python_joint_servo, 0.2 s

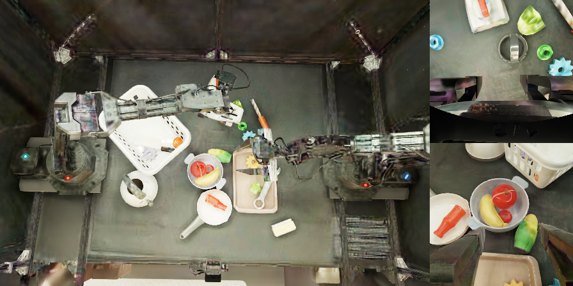R joints -6 -15 53 -59 -11 49, 3 -69 160, -7 84 -54, 99 12 6, 52. L joints 15 27 -13 9 71 -62, 155 1 107, 17 -2 -99, -28 -96 -3, 52. Camera -167 11 1013, 25 -1 -97, 2 -100 1
right.servo_j([-0.106, -0.267, 0.921, -1.025, -0.185, 0.857])
right.gripper.move(0.052)
left.servo_j([0.256, 0.480, -0.222, 0.159, 1.245, -1.079])
left.gripper.move(0.052)

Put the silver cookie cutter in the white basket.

left.servo_j([0.269, 0.467, -0.233, 0.157, 1.240, -1.084])
